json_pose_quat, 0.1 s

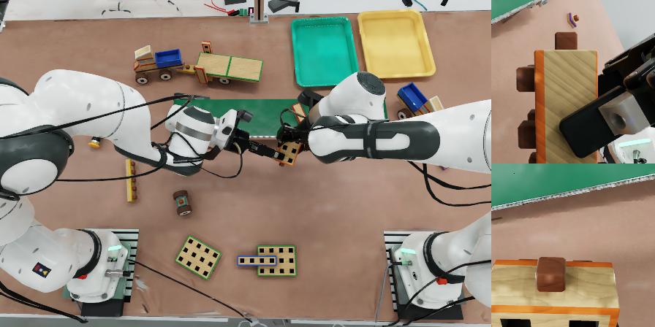R 312 -94 170, -4 40 -92, -21 -90 -38, 64. L 291 -62 152, -21 -91 -37, -45 -25 86, 55. Camera -22 4 1024, 31 4 -95, 1 -100 -4
{"right": {"position": [0.312, -0.094, 0.170], "rotation": [0.199, -0.974, 0.099, 0.042], "gripper": 0.064}, "left": {"position": [0.291, -0.062, 0.152], "rotation": [0.560, 0.788, -0.252, 0.047], "gripper": 0.055}}

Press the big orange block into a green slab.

{"right": {"position": [0.314, -0.095, 0.169], "rotation": [0.198, -0.974, 0.101, 0.042], "gripper": 0.024}, "left": {"position": [0.290, -0.063, 0.151], "rotation": [0.559, 0.788, -0.253, 0.047]}}
